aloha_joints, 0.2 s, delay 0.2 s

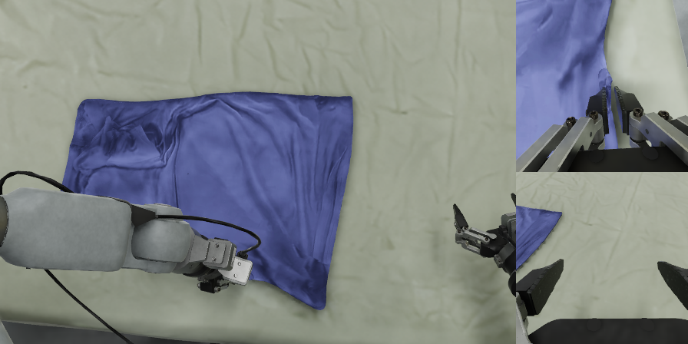R joints -94 59 44 106 23 -20 -20, 422 -332 148, 78 22 -58, 27 -96 1, 100. L joints -11 -51 102 -101 -39 20 13, 273 77 29, -5 -34 -94, -99 16 0, 9. Camera 145 28 1304, 25 2 -97, 8 -100 0
[-0.188, -0.885, 1.777, -1.768, -0.680, 0.349, 0.227, 0.09, -1.644, 1.026, 0.762, 1.848, 0.405, -0.343, -0.346, 1.00]

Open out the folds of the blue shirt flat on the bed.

[-0.224, -0.855, 1.780, -1.829, -0.683, 0.379, 0.232, 0.20, -1.644, 1.026, 0.762, 1.848, 0.405, -0.343, -0.346, 1.00]
